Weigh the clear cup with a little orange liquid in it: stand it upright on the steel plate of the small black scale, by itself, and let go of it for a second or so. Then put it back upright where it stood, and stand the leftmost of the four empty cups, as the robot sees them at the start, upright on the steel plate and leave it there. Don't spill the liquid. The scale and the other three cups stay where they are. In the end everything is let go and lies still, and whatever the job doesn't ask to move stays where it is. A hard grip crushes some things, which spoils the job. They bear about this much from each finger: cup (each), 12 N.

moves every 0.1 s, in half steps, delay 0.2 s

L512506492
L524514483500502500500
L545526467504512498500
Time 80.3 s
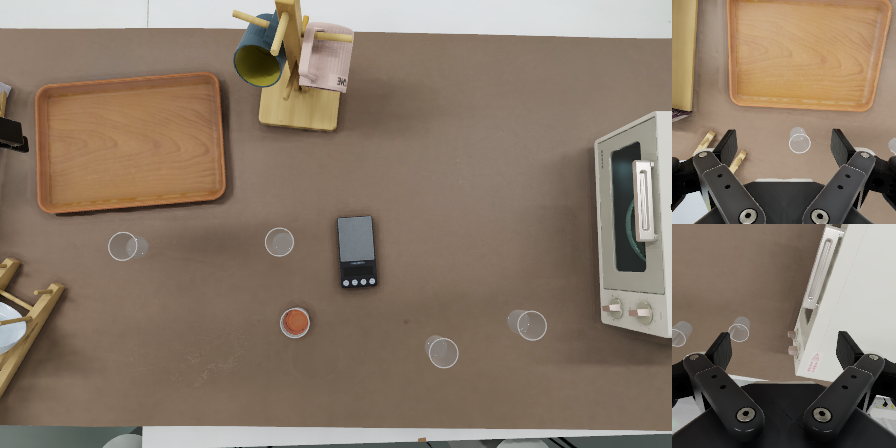C584 R610623267505600492597497523087e603576156 L388642286501600506599498515087e392578162

L563536452506522494500
L564534444508524494500
L568534432510534490500
L570532428514540488500
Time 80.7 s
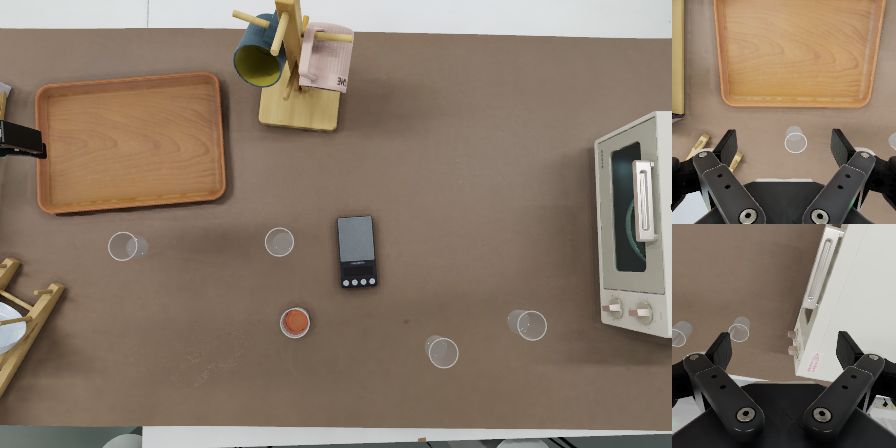C584 R610623267505600492597497523087e603576156 L393646285502600506600498509087e393578160

L574536424516548486500
L574538422516550486500
L576540422516552486500
L574540424518552485500
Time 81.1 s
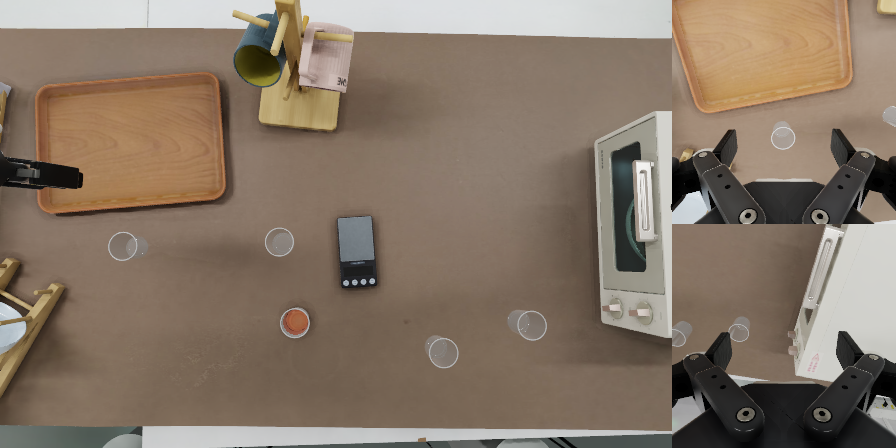C584 R610623267505600492597497523087e603576156 L403652278509599510599492488087e394576151

L574540426518552485500
L572538426518550485500
L572538426518550485500
L572536428518550485500
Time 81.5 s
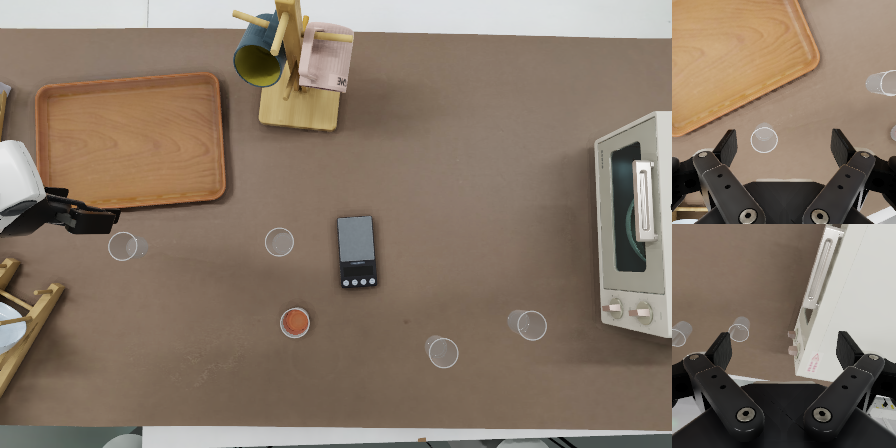C584 R610623267505600492597497523087e603576156 L414658269519598512591487462087e395576143

L572536428518552483500
L572536430516552484500
L570534430516552484500
L570534432518550483500
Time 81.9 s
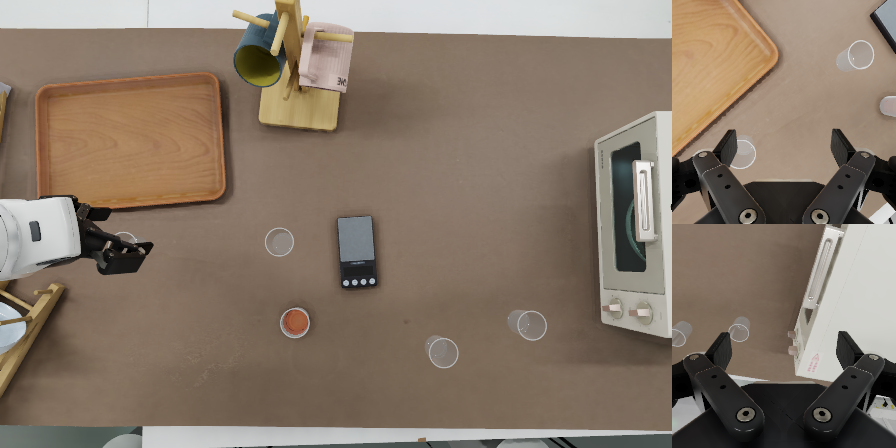C584 R610623267505600492597497523087e603576156 L426665261528595511577485438087e394576137

L572534432518550483500
L572534432518550483500
L570532432518550483500
L570532432518550483500
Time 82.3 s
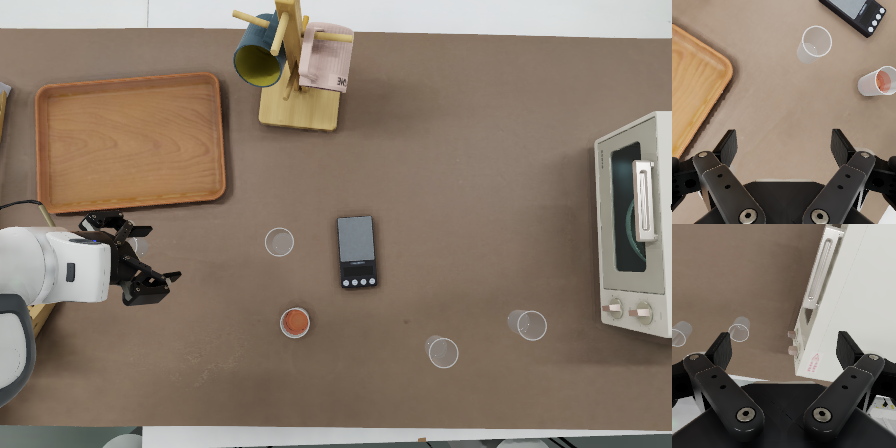C584 R610623267505600492597497523087e603576156 L437672252537592508556484419087e392576134

L570532434518550483500
L570532434518550483500
L570532436518550483500
L570532438516550484500
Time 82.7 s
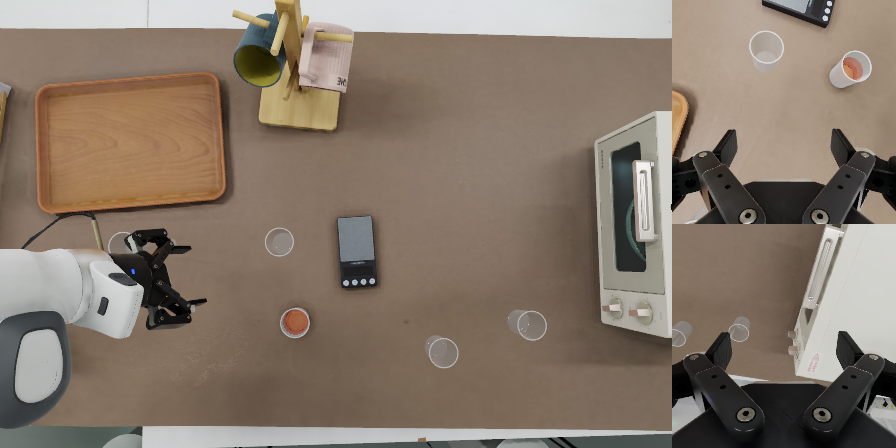C584 R610623267505600492597497523087e603576156 L447678244545589502532487406087e391576134

L570536440516550484500
L570538444516550484500
L567544452514544486500
L561546462510536488500
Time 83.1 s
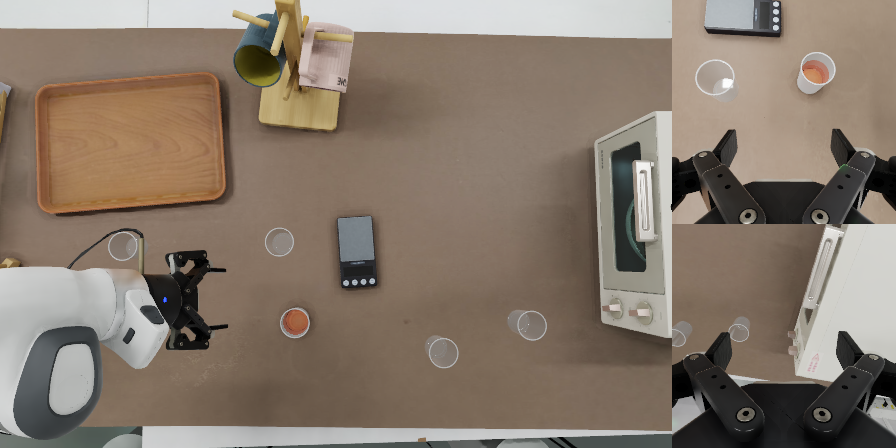C584 R610623267505600492597497523087e603576156 L458682234551586495504492400087e390576134

L551544472508528490500
L543540481506522492500
L530530489506516494500
L524526493504510496500
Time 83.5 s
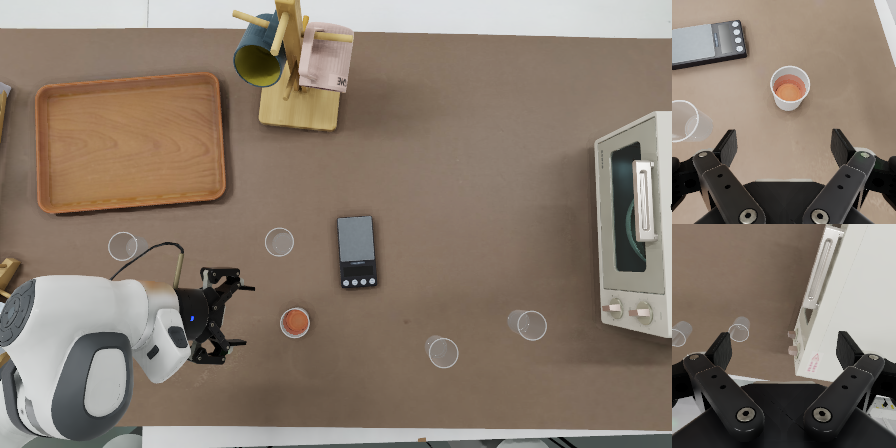C584 R610623267505600492597497523087e603576156 L467688227554583489485497401087e391576138

L522520497504506496500
L522520499504502496500
L522520499
L522522499502502496500
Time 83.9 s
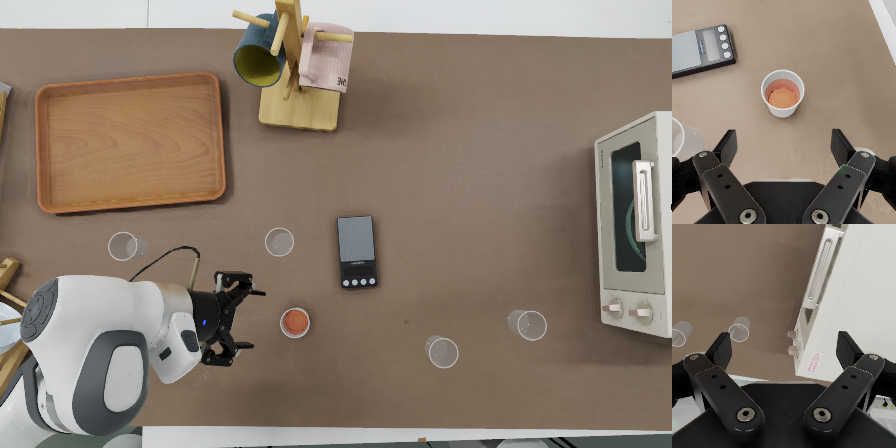C584 R610623267505600492597497523087e603576156 L469691225554583487479498402087e392575141

L520522497
L520522497
L516518500
L514512502
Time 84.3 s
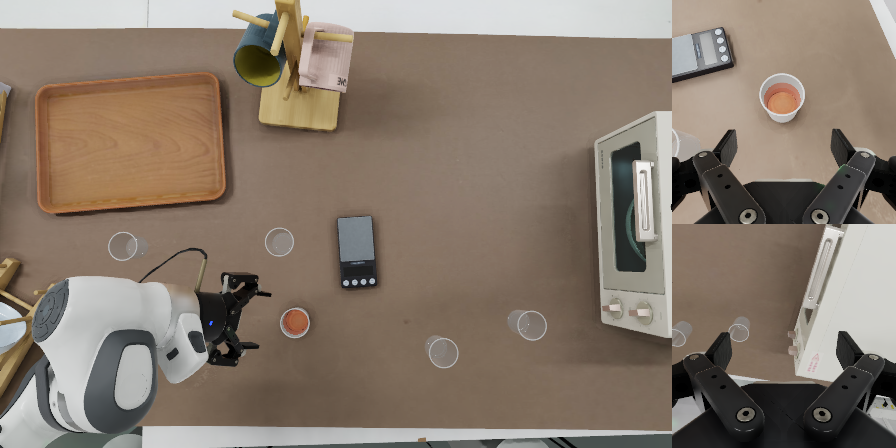C584 R610623267505600492597497523087e603576156 L471693225555583487478499402087e393575142

L512508502
L510506504
L510506504
L510506504
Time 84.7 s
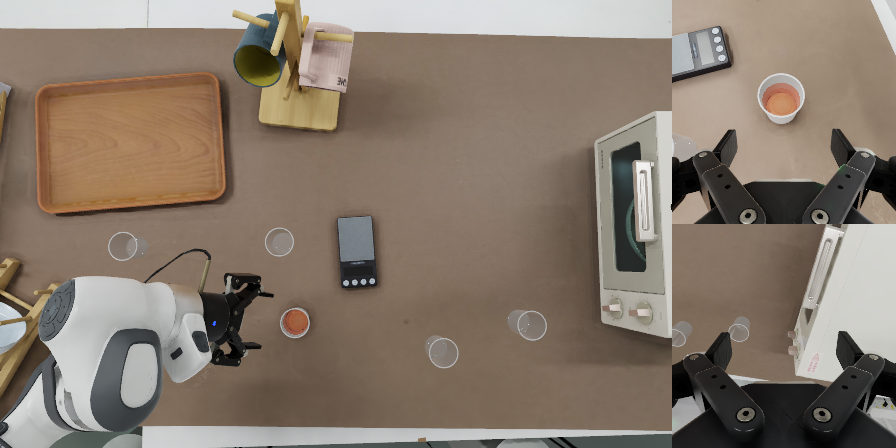C584 R610623267505600492597497523087e603576156 L472695224555583486478498402087e394576143

L508506502
L506504500
L504502500
hold
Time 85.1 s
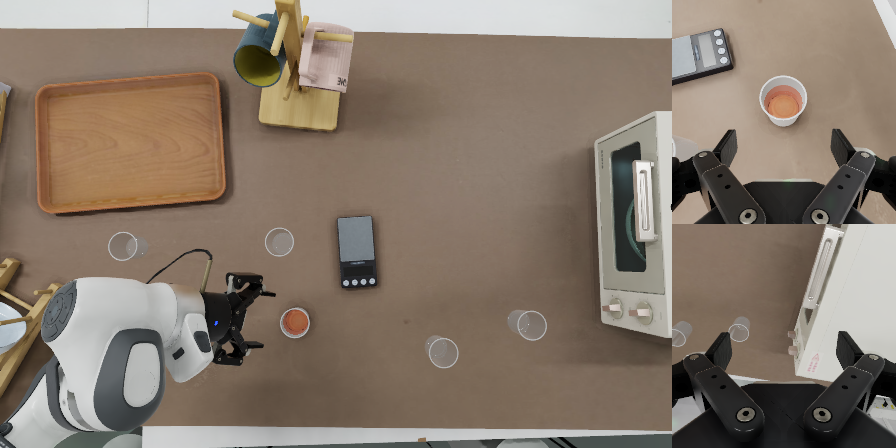C584 R610623267505600492597497523087e603576156 L473695225556582487478500402087e394576144

hold
hold
L506508500
L514518498
L526536495
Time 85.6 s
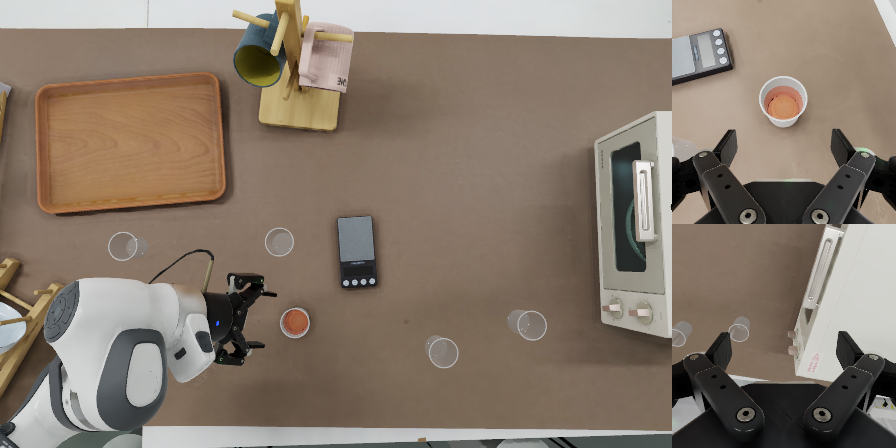C584 R610623267505600492597497523087e603576156 L473696225556582487478500402087e395576145

L534552493
L540562491
L542566493
L540558497
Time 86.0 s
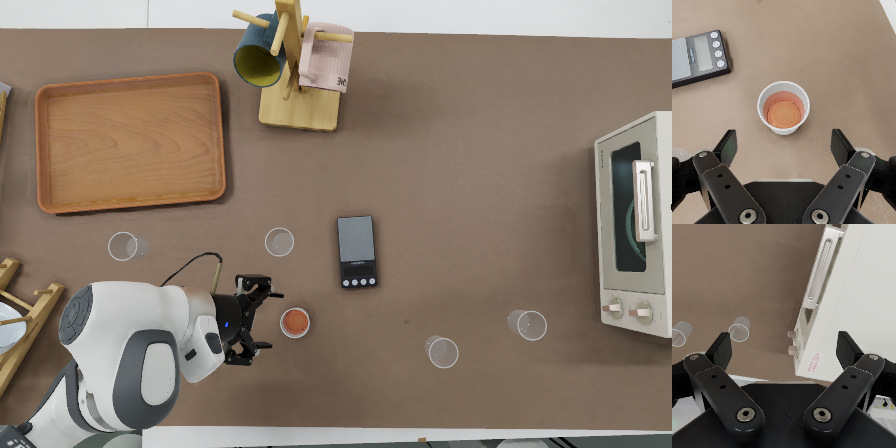C584 R610623267505600492597497523087e603576156 L477700224556582488478500402087e397576147

L536546503
L530532507
L524520509
L516508510500502498463
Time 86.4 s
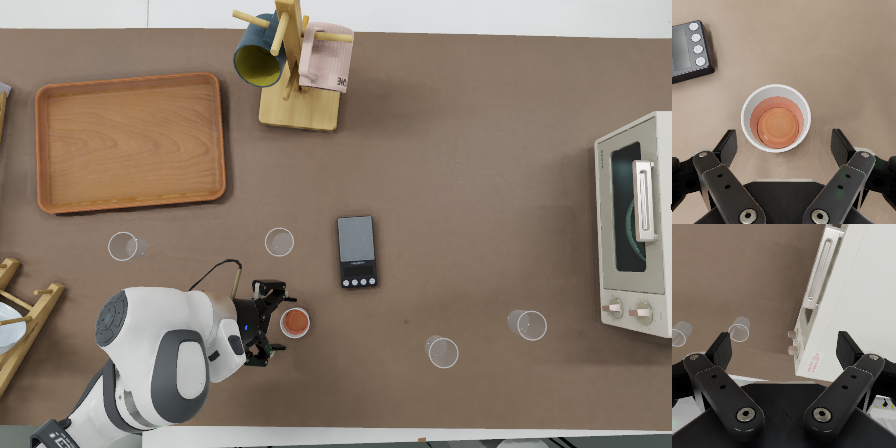C584 R610623267505600492597497523087e603576156 L482709221555582487478500402087e402577153

L512500510500502498463
L508496508502500498464
L506496508500500498480
L506496506500500500495
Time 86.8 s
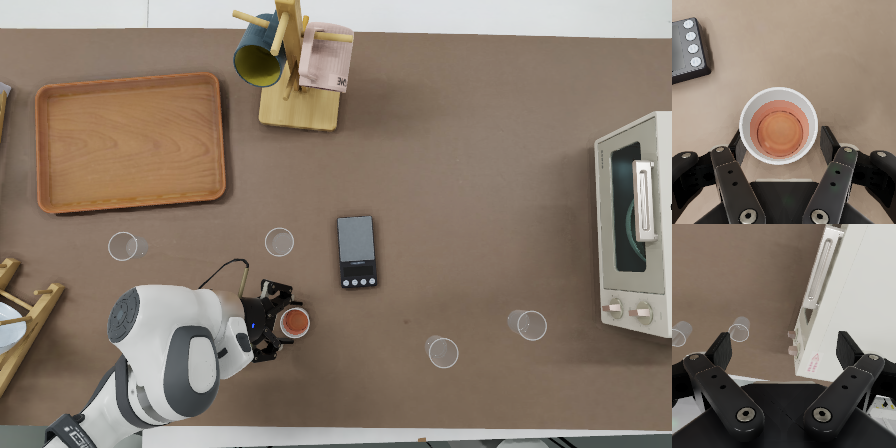C584 R610623267505600492597497523087e603576156 L483711222555582487478500403063e405578156

L506496506
L506496506
L504498504
hold
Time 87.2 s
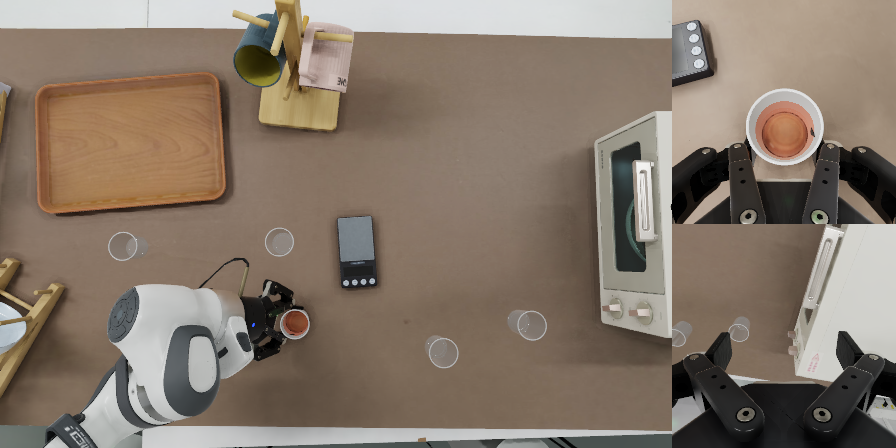C584 R610623267505600492597497523087e603576156 L484711222556582487478500403050e405578156

hold
hold
hold
L498492498
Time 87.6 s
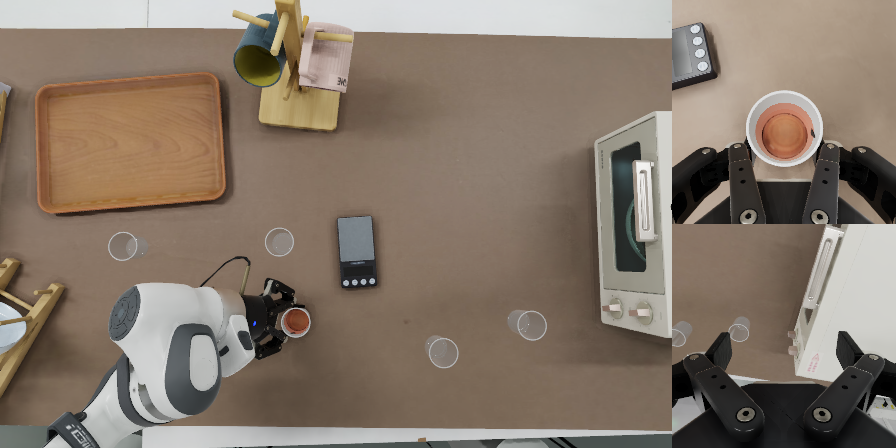C584 R610623267505600492597497523087e603576156 L484710223556582488478500403050e405578156

L498482498
L498474496
L498464496
L496448494
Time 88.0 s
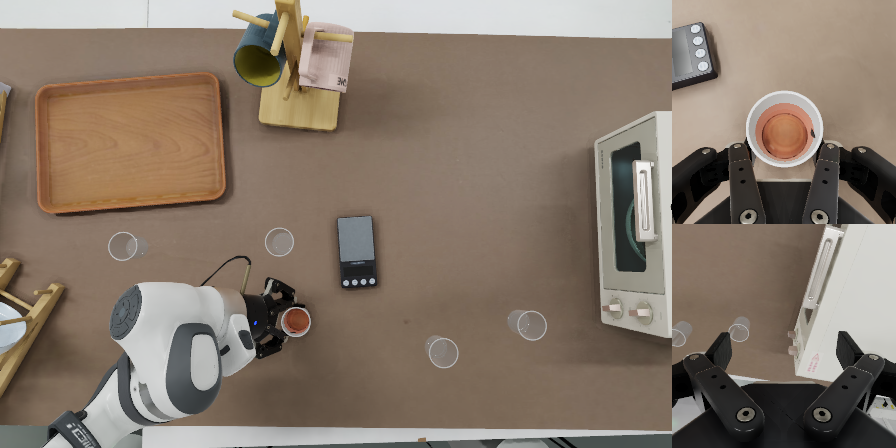C584 R610623267505600492597497523087e603576156 L484710223555582487478500403050e405578156

L496430490
L492422488
L490418488
L486436486
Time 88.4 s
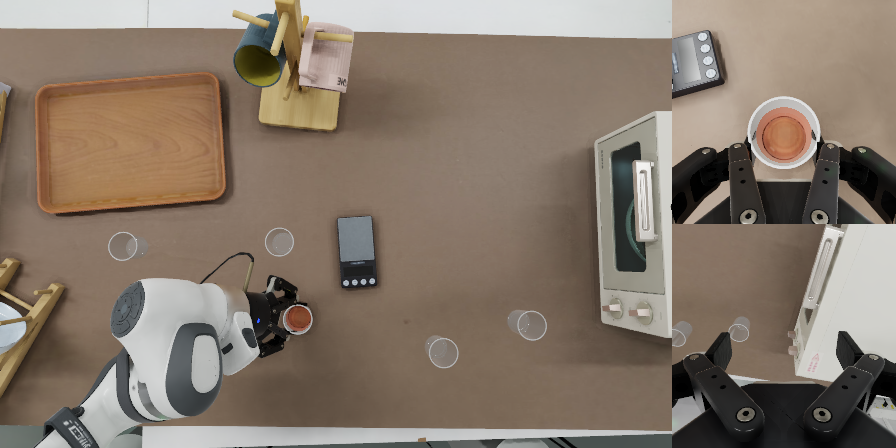C584 R610623267505600492597497523087e603576156 L486707224554583487477500403050e404578155

L482454487
L480472487
L480482487
L480486485
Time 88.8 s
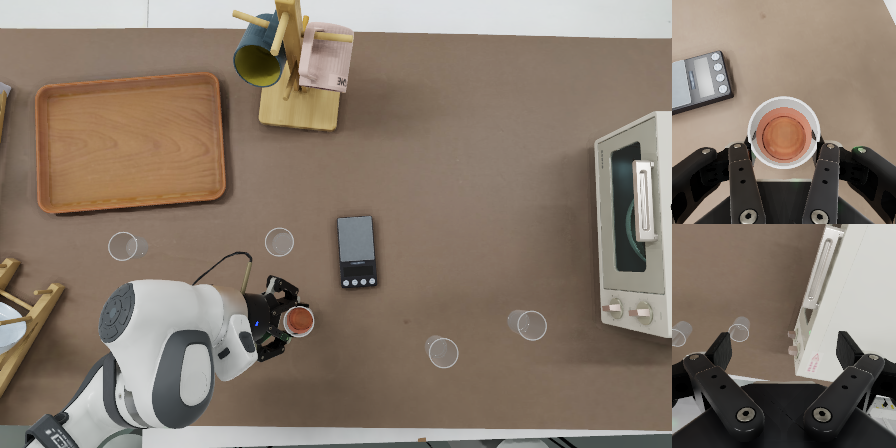C584 R610623267505600492597497523087e603576156 L487699224555582488478500403050e401577151

L480486485
L480486487
L484488488
L488490490
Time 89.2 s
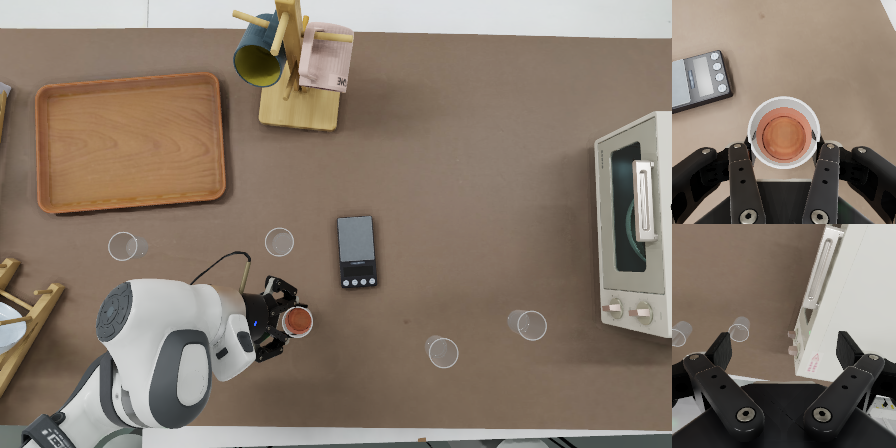C584 R610623267505600492597497523087e603576156 L486699224555582487477499403050e400576150

L494496492
hold
L502504500
L504504504
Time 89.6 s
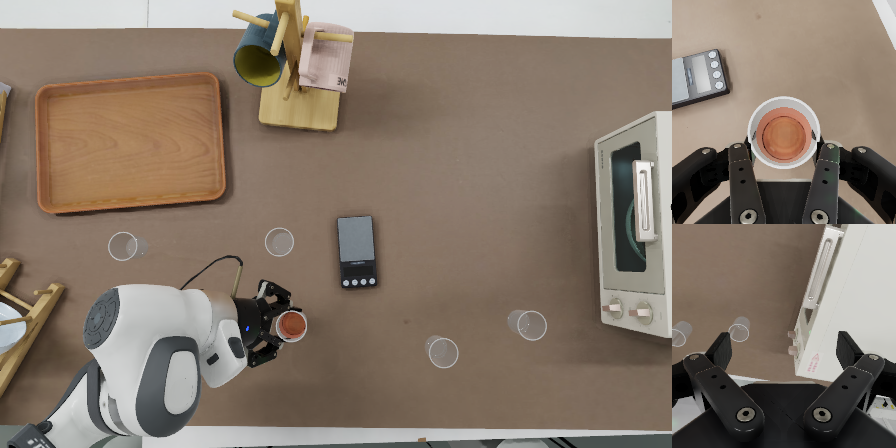C584 R610623267505600492597497523087e603576156 L484697222556582487478500403050e398576147

L506504504
L506504504
L506504504
L506504504
L506504504
L506504506
L504504506
L510496514
L515490522
L531476541500496500500
L544464559500494500500
L544468557
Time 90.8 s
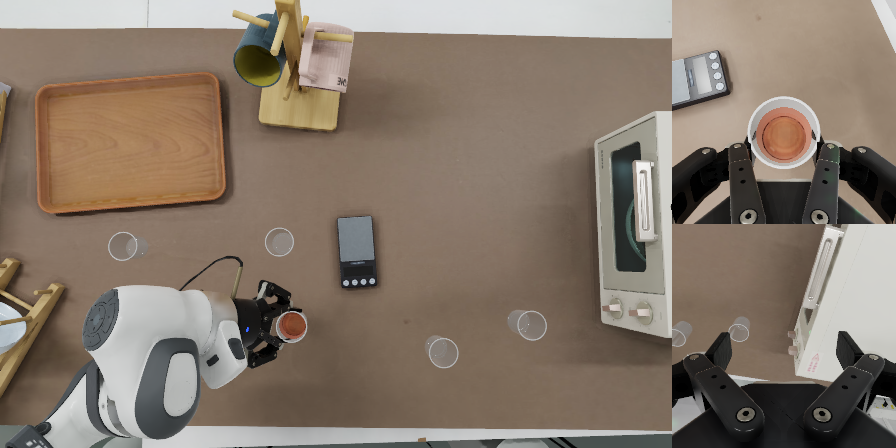C584 R610623267505600492597497523087e603576156 L484696223556582488478500402050e398576147

L550474565498494500500
L552482570498492500500
L558486580498492500500
L546492567498494500500
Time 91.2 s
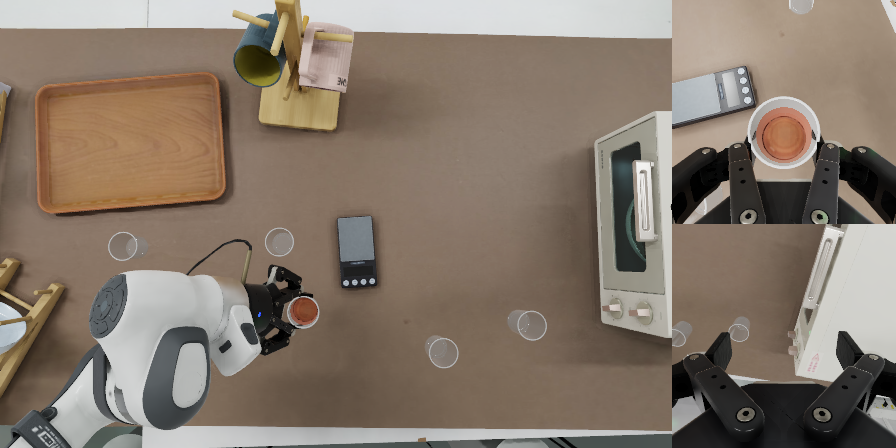C584 R610623267505600492597497523087e603576156 L490690230556582490482501402050e400576150

L550498573498492500500
L552502576498492500500
L559502586498490500500
L548504573500492500500
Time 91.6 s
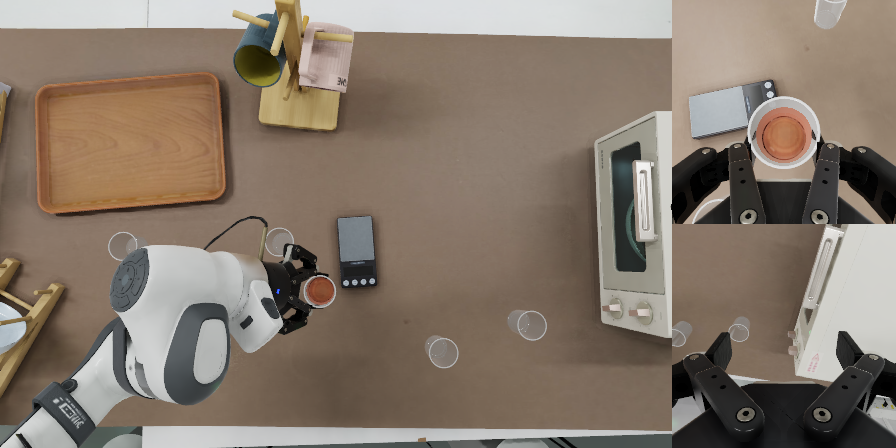C584 R610623267505600492597497523087e603576156 L497688239556582492486500401050e405578156

L550514577500492500500
L550522581500490500500
L553526584502490500500
L544524573502492500500
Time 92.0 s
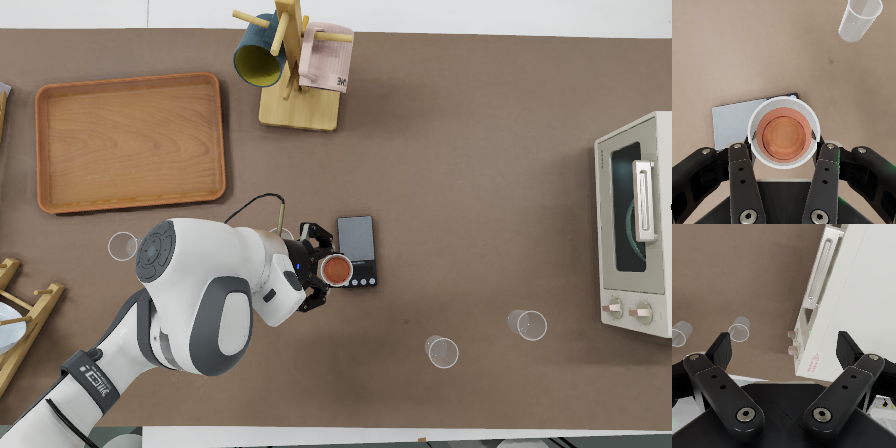C584 R610623267505600492597497523087e603576156 L504688248557582493490499401050e410581164

L538532561502494500500
L527536549
L521536541
L519532537
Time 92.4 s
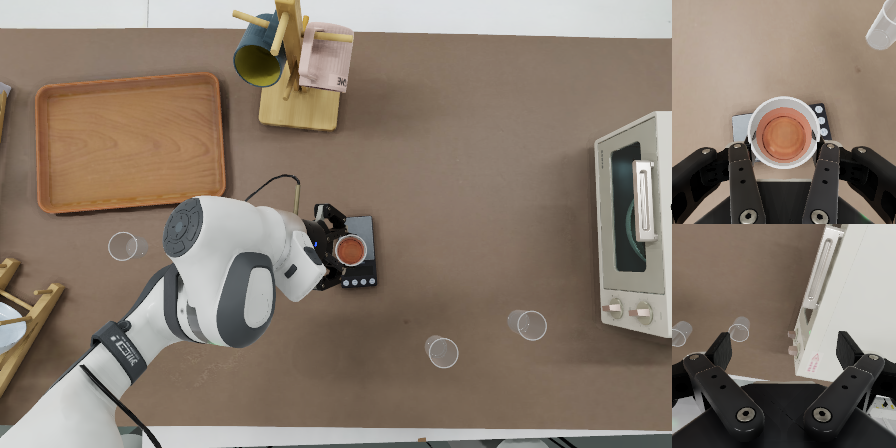C584 R610623267505600492597497523087e603576156 L509692256557582495493499400050e415585171

L517526534
L515518532
L511516528
L509516524
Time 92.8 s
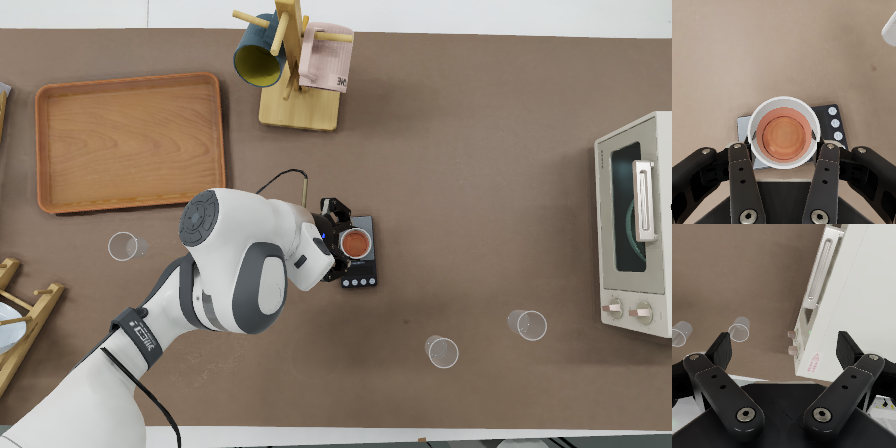C584 R610623267505600492597497523087e603576156 L512697259556583495494498400050e418587175

L509518522
L507520520
L507514520
L507508520
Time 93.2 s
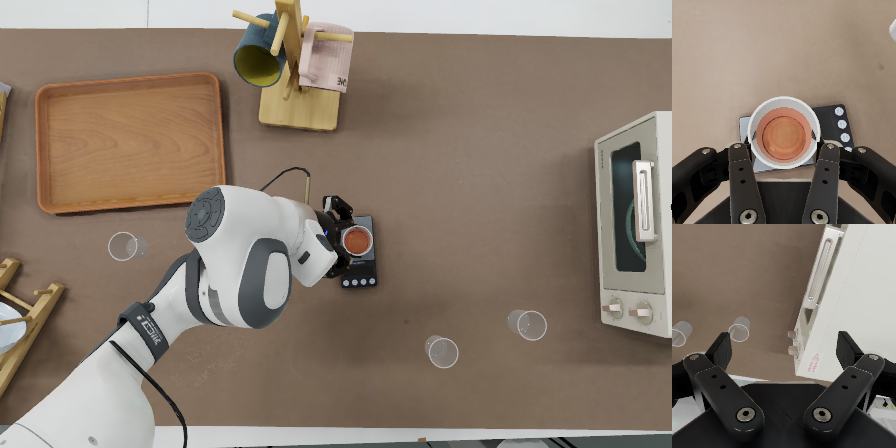C584 R610623267505600492597497523087e603576156 L512700260556583495494498400050e419589177

L507502520504498496500
L507500518506498496500
L507500518504498496500
L504500516
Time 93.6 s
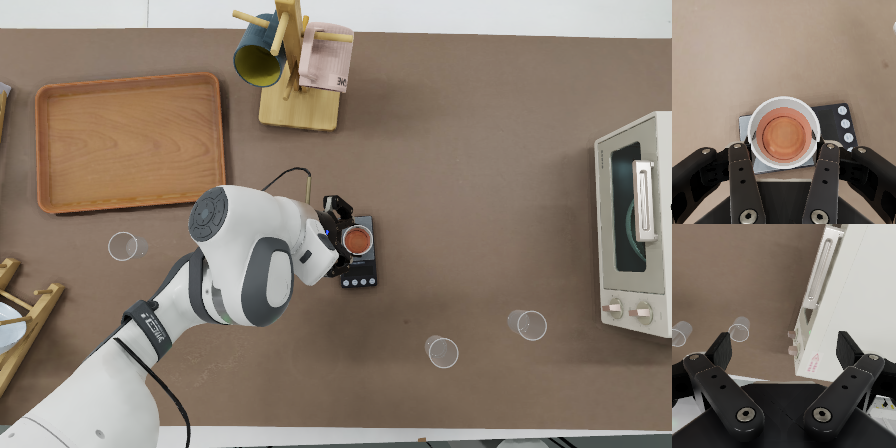C584 R610623267505600492597497523087e603576156 L512701260556583495494498400050e420589177

L504500512
L504500510
L504500506
L504500502
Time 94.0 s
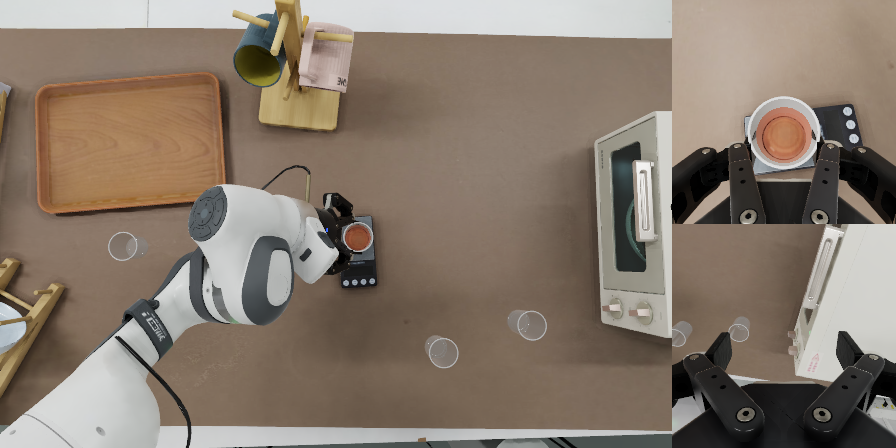C584 R610623267505600492597497523087e603576156 L513701262556583496495499400050e420590178

hold
hold
hold
hold
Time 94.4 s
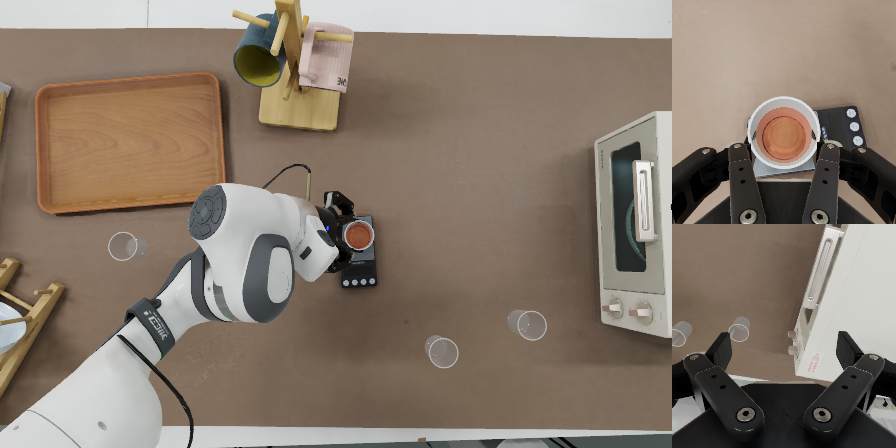C584 R610623267505600492597497523087e603576156 L513701262557582497495499400050e420590179

hold
L498504500
L498510500
L498514500
L498516500
L498518498
L498516498
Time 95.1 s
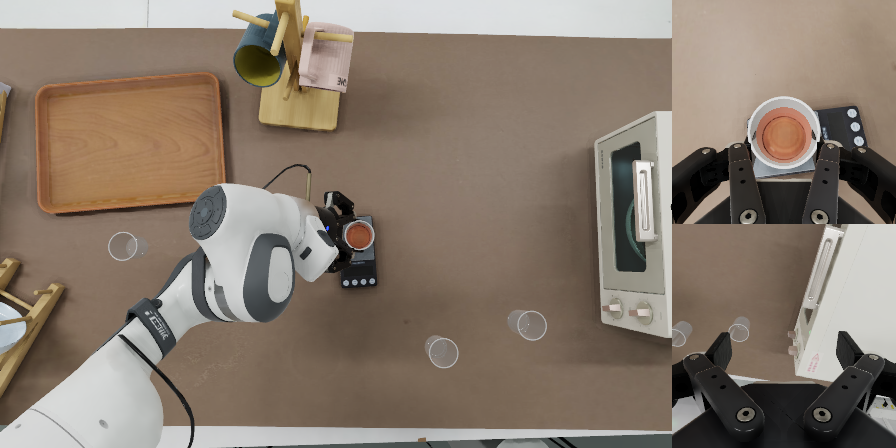C584 R610623267505600492597497523087e603576156 L513702262557582497495500400050e420590179

L498514498
L498512500
L498512500
L498512500
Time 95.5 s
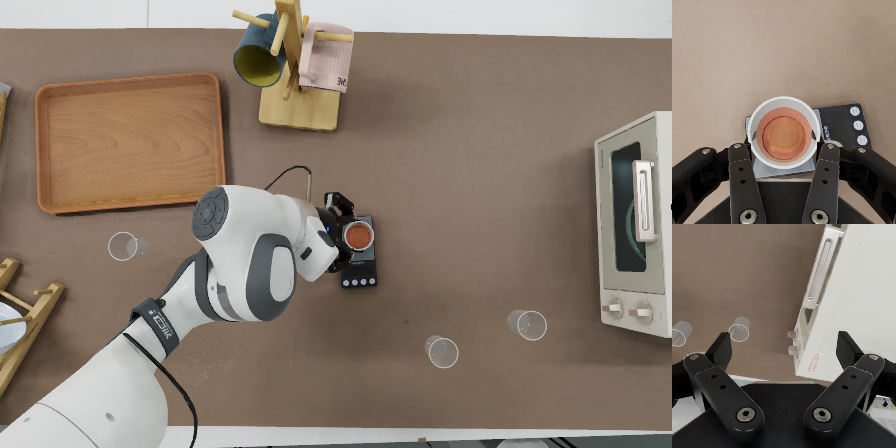C584 R610623267505600492597497523087e603576156 L513704262557582497495499400050e421591180

L498510500500500500537
L498508498500500500537
L498504498500500500536
L498502498500500500523
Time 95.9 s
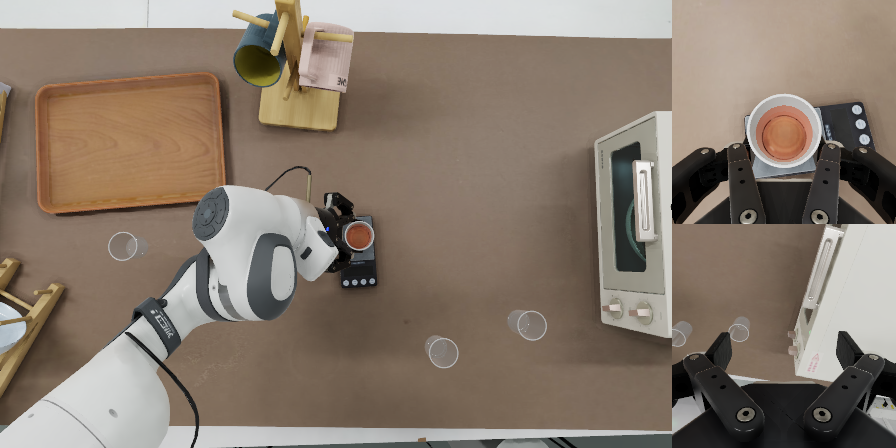C584 R610623267505600492597497523087e603576156 L513705262557582497495500400058e421591180

L498502498500500502512
hold
hold
hold
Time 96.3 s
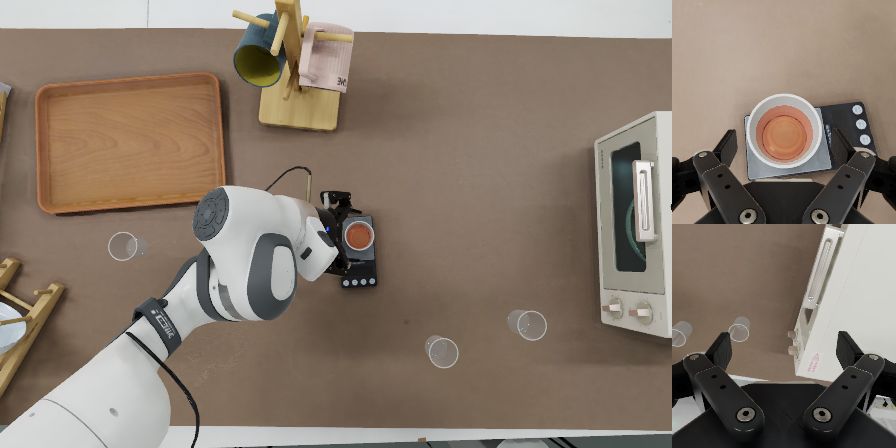C584 R610623267505600492597497523087e603576156 L513705262557582497495500400087e421592180

L498502498
L498502498
L498502498
L496502498
L496502500
L496502498
L496502498
L496502498
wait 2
L502504498
L504506498
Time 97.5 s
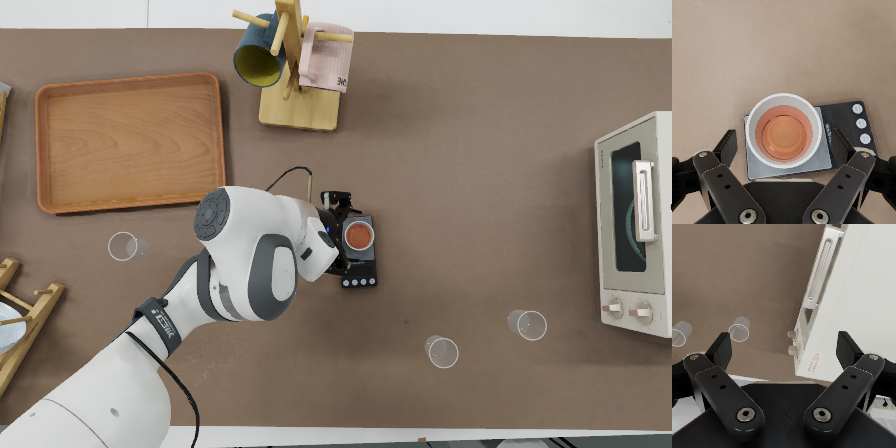C584 R610623267505600492597497523087e603576156 L513705262557582497495500400087e421592180

L504506498500500500463
L506504498500500500463
L504502500500500500465
L504500500500500498480
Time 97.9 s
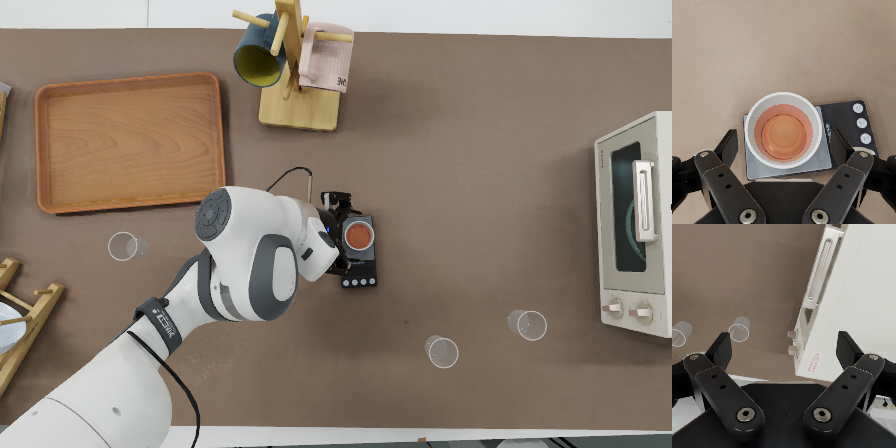C584 R610623267505600492597497523087e603576156 L513706262557582497495500400078e421592180

L504498500500500498495
L504498500
L504498500
hold
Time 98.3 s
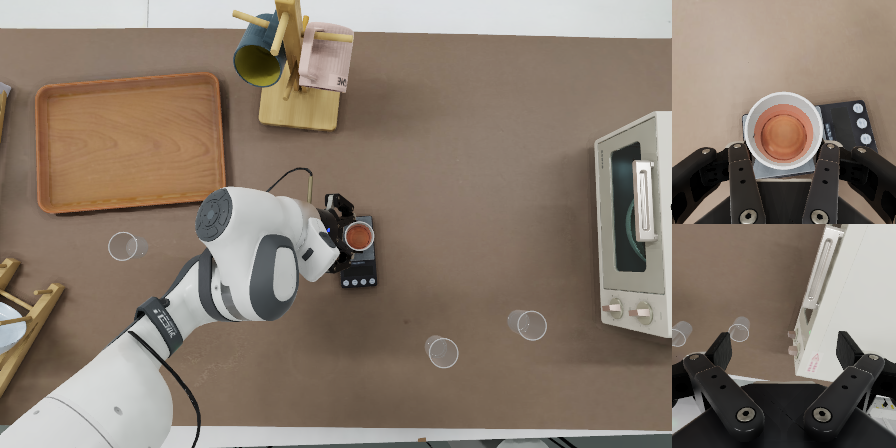C584 R610623267505600492597497523087e603576156 L513706262557582497495500400050e421592180

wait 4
L502490502
L502482502
L502472502
L502464502
L502446500
L498430496
L496424492
L492424488
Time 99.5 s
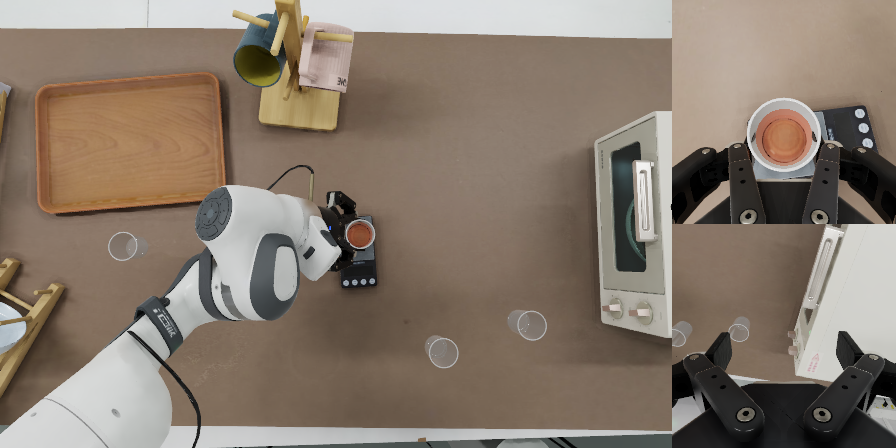C584 R610623267505600492597497523087e603576156 L514704263558582498495501400050e421591180

L490442486
L488462488496502504500
L486478488496502504500
L486488488496504506500
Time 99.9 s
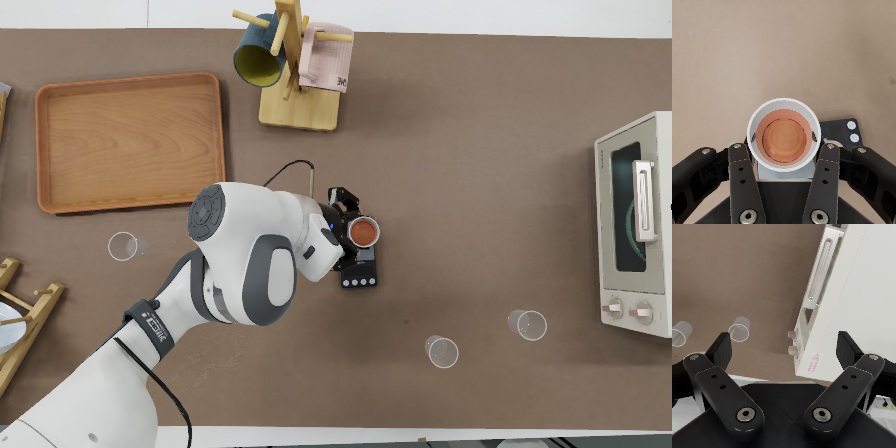C584 R610623267505600492597497523087e603576156 L516695264559581499496501400050e419589177

L486490488496504506500
L486490488496504504500
L488486492
L490488494
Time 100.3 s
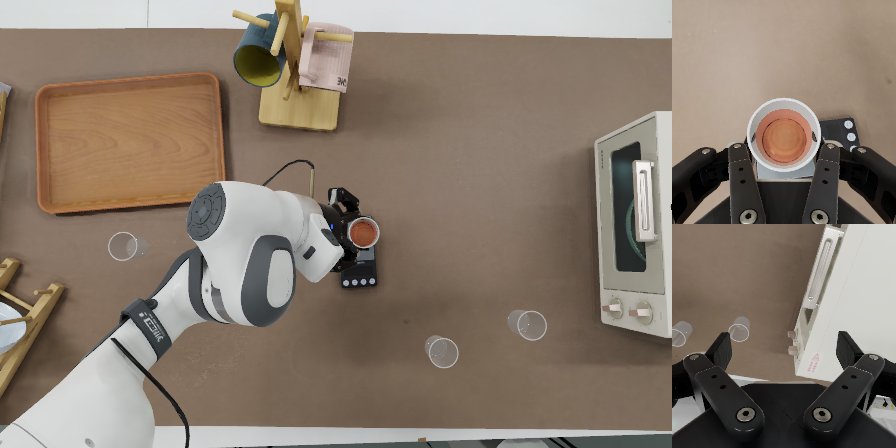C584 R610623267505600492597497523087e603576156 L515695263558582498495501400050e419589177

L494492496
L498496496
L498502496
L500506496
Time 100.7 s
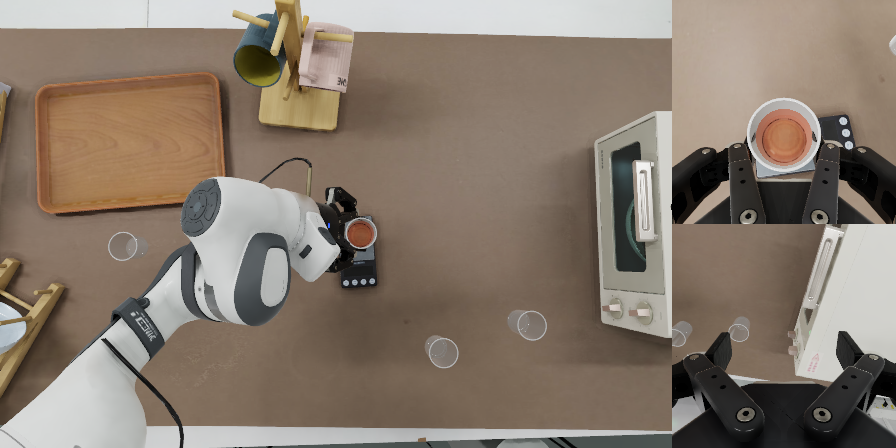C584 R610623267505600492597497523087e603576156 L514693263558582497494500400050e418588176

L500506496
L498506498
L500504498
hold
hold
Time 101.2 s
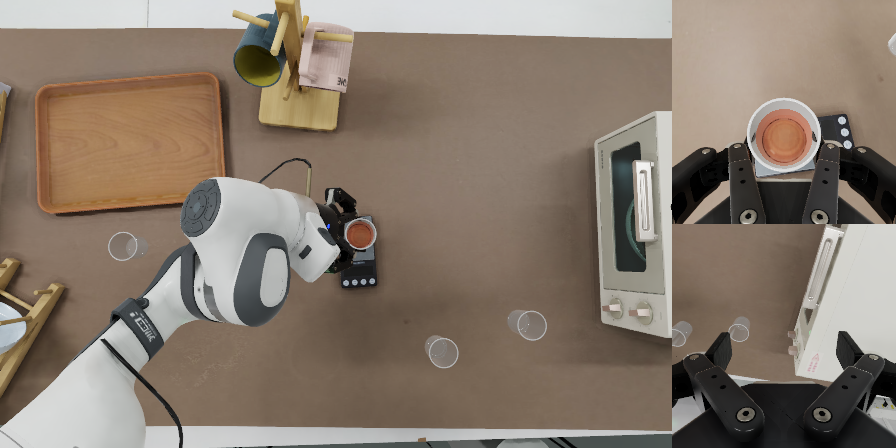C584 R610623267505600492597497523087e603576156 L514693262557582496494499400050e418588176

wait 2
L496496494
L492494486
L475486465502502500500
L462476445502504500500
L448472428502508500500
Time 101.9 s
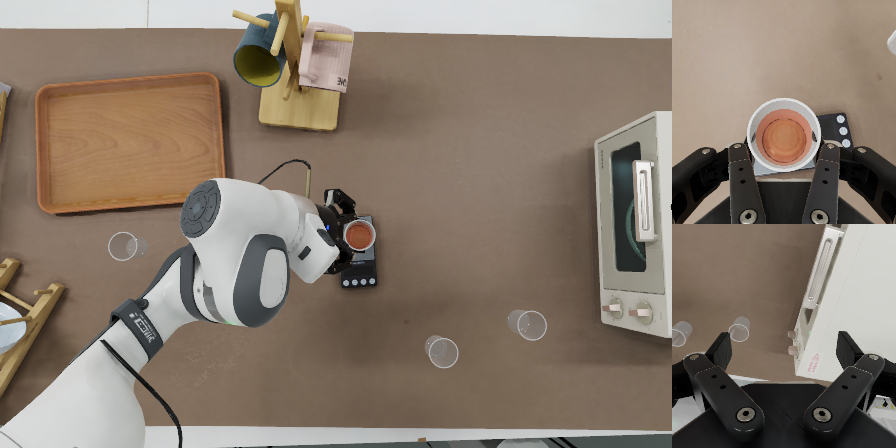C584 R610623267505600492597497523087e603576156 L513693262557582496494499400050e417587175

L439470416502510498500
L439474414502512498500
L437478412502512496500
L437482412502512496500
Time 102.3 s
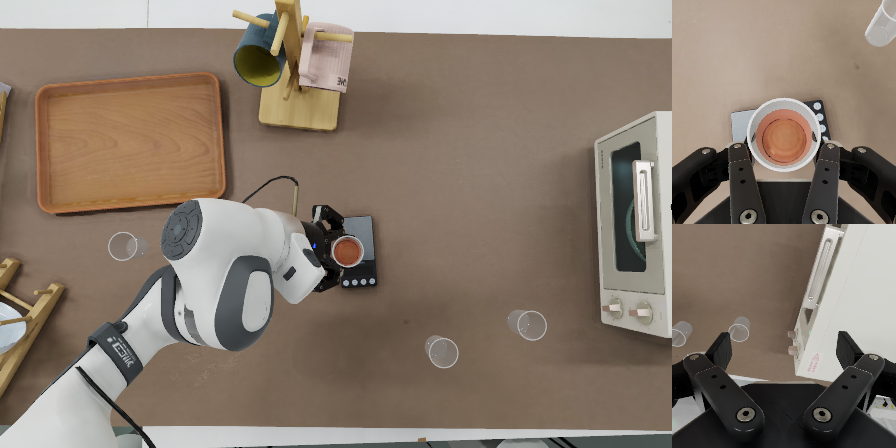C584 R610623267505600492597497523087e603576156 L507691253556583495492499400050e413583169

L441486416500512494500
L441492414500512494500
L443496414500512492500
L446500420502512492500
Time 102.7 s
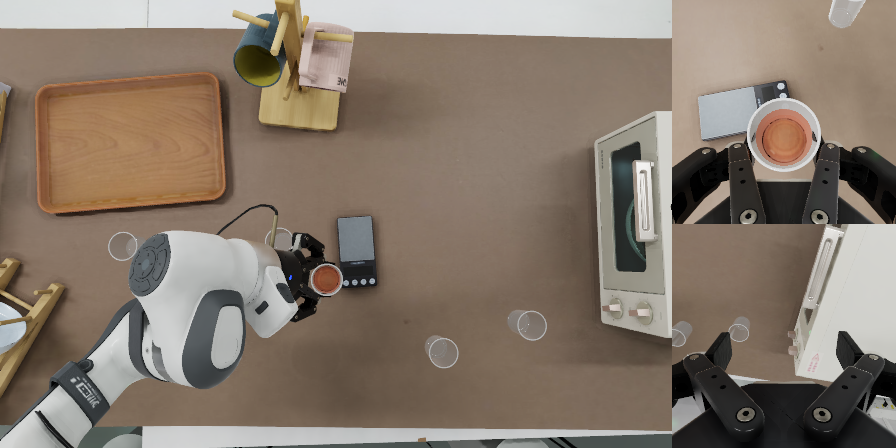C584 R610623267505600492597497523087e603576156 L498690241554584492487499401050e407579159

L450516423502510492500
L456526433502510494500
L464530443502510494500
L479520467502506494500
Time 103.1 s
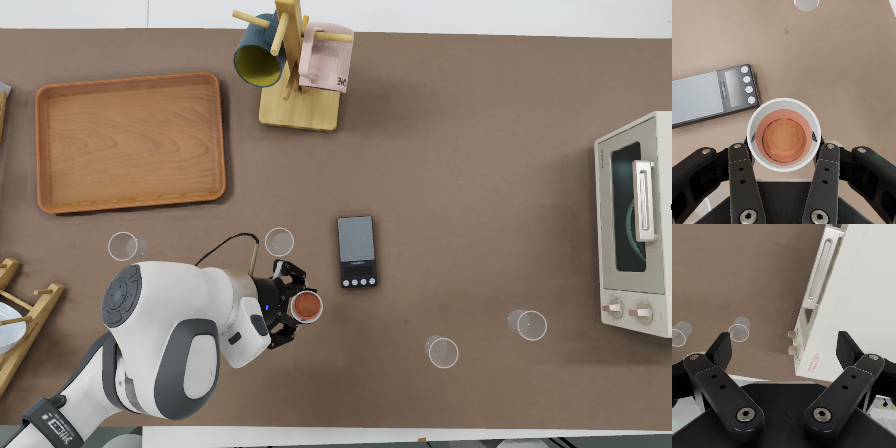C584 R610623267505600492597497523087e603576156 L490693230554584489481499402050e402577152

L491520482502504492500
L500518492504502492500
L502520498504500492500
L502522502504500494500
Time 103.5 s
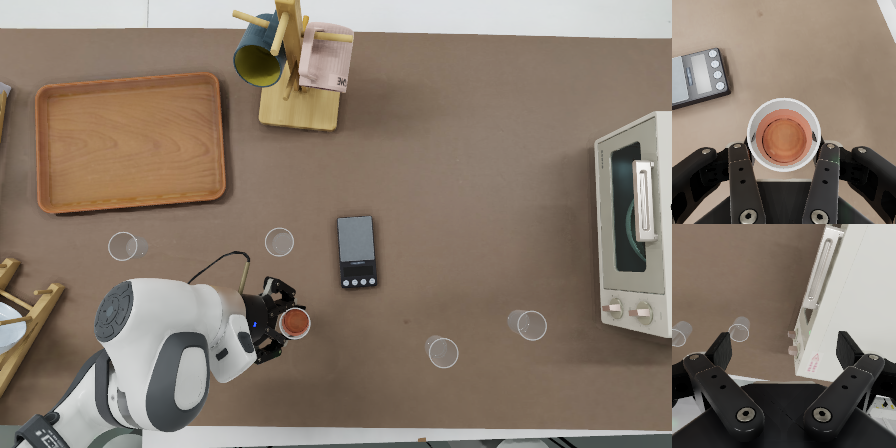C584 R610623267505600492597497523087e603576156 L485698223553583486478497403050e400576149

L504522504504500494500
L506522506504500496500
L510522510504500496500
L512524512504500496500
